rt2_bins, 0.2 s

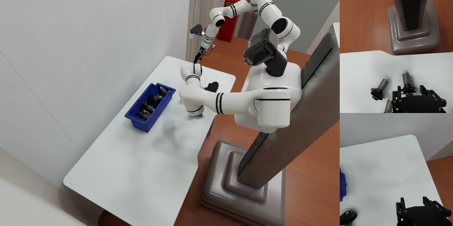R 387 -368 162, 24 -11 -97, -27 -96 4, 52. L 271 -35 99, -10 -23 -97, 6 97 -23, 52. Camera 127 691 971, 25 -56 -79, -92 -40 0

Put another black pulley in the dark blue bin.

0 128 128 128 128 128 128 43 120 127 125 131 135 146 44
